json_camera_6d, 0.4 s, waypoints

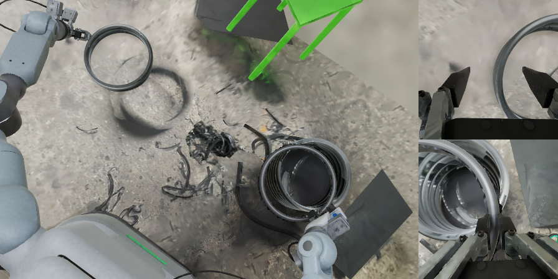R 361 235 1306, 29 -16 94, 62 78 -6, 12. L -480 -396 1519, 13 -18 98, 96 25 -8, 73. Camera 1563, 0 -14 -99
{"right": {"position": [0.361, 0.235, 1.306], "rotation": [0.727, -0.602, -0.329, 0.621, 0.782, -0.059], "gripper": 0.012}, "left": {"position": [-0.480, -0.396, 1.519], "rotation": [0.230, -0.951, -0.206, 0.965, 0.251, -0.082], "gripper": 0.073}}

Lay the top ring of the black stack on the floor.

{"right": {"position": [0.260, 0.249, 1.300], "rotation": [0.666, -0.671, -0.326, 0.704, 0.710, -0.026], "gripper": 0.000}, "left": {"position": [-0.476, -0.435, 1.484], "rotation": [0.227, -0.951, -0.209, 0.965, 0.249, -0.086], "gripper": 0.101}}
